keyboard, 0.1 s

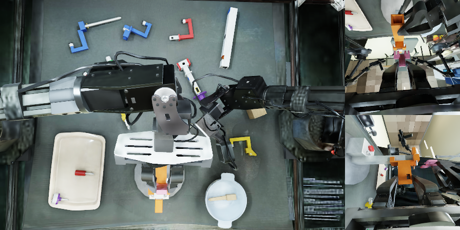R 3 525 -71, -71 -1 -70, 1 -100 0, 36. L 2 422 -107, 0 72 -70, 100 -3 -3, 19. Camera 699, 5 100 7, 100 -5 0

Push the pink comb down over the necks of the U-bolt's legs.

R> x36 L> a1 f1 s1 x19
